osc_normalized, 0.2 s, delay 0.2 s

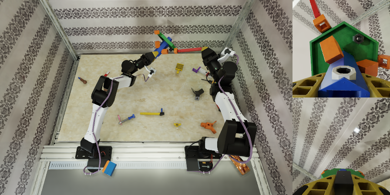R 424 -287 373, 93 33 15, 29 -45 -85, 16. L 503 -50 276, 33 -86 40, 66 -10 -75, 38. Camera -173 -11 966, 49 2 -87, 0 -100 -2

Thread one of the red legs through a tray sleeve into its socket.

[0.002, 0.012, -0.004, 0.000, 0.000, 0.000, 1.00, 0.000, 0.000, 0.000, 0.000, 0.000, 0.000, 1.00]
